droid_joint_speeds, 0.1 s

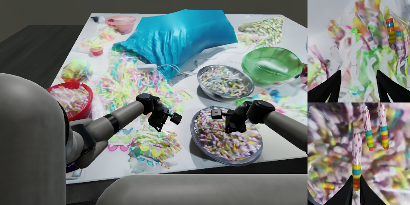R joints -7 55 -22 -111 -29 36 -72, 467 -294 154, 3 9 -100, 97 -26 0, 9. L joints -26 16 -45 -78 -46 10 -75, 511 19 127, -7 -16 -98, -90 44 -1, 49. Torso joints 600. Base. Camera 61 58 757, 70 0 -71, 0 -100 0

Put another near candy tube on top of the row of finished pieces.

[-0.05, -0.07, -0.03, -0.03, 0.00, 0.17, -0.02, 0.97, -0.02, 0.56, -0.05, -0.63, 0.29, 0.09, -0.14, 0.45, 0.000, 0.000, 0.000, 0.00]
